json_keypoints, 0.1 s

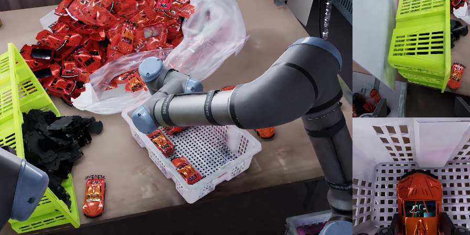R 659 -208 33, 5 -33 -94, -99 -17 1, 58. L 373 363 425, 49 0 -87, 1 -100 0, 87. Camera -219 214 1095, 62 -29 -73, -42 -91 0
{"right": {"points": [652.7, -168.0, 145.5, 697.3, -201.4, 32.3, 620.8, -214.7, 32.7]}, "left": {"points": [313.9, 362.2, 529.7, 373.4, 309.2, 425.2, 372.7, 416.4, 425.4]}}

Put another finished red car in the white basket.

{"right": {"points": [651.8, -167.8, 142.6, 682.3, -203.7, 29.5, 633.6, -212.2, 29.8]}}
